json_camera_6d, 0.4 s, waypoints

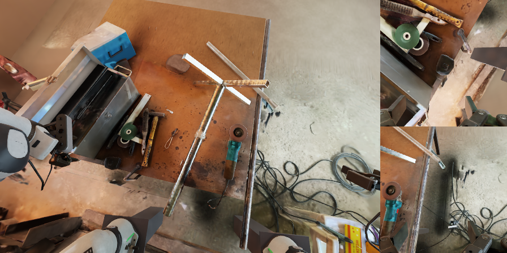R 508 133 492, 5 -18 98, 99 12 -3, 88. L -454 90 643, 5 35 93, 28 89 -35, 87. Camera 934, -3 -33 -94
{"right": {"position": [0.508, 0.133, 0.492], "rotation": [0.115, -0.975, -0.189, 0.992, 0.123, -0.028], "gripper": 0.088}, "left": {"position": [-0.454, 0.090, 0.643], "rotation": [0.959, -0.278, 0.058, 0.280, 0.893, -0.353], "gripper": 0.087}}

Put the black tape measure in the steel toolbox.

{"right": {"position": [0.508, 0.133, 0.492], "rotation": [0.115, -0.975, -0.189, 0.992, 0.123, -0.028], "gripper": 0.088}, "left": {"position": [-0.430, 0.164, 0.796], "rotation": [0.986, 0.149, -0.077, -0.166, 0.934, -0.317], "gripper": 0.088}}
